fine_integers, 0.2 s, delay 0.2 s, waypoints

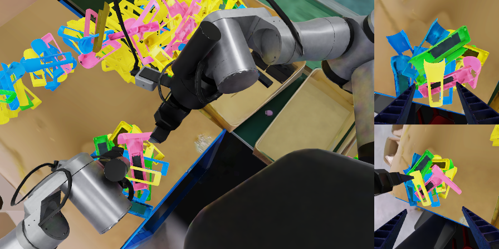R 371 -29 300, 20 49 -85, 55 -77 -32, 103. L 352 136 204, 34 3 -94, 68 -70 23, 73. Camera 153 28 878, 29 -18 -94, -53 -85 0
37089,-2867,30014,-25663,-7070,-4580,10340,35219,13590,20387,27520,11697,5004,7297

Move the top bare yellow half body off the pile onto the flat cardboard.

37093,-2832,30036,-25657,-7092,-4577,10340,35865,13524,18486,27468,11627,5018,7252
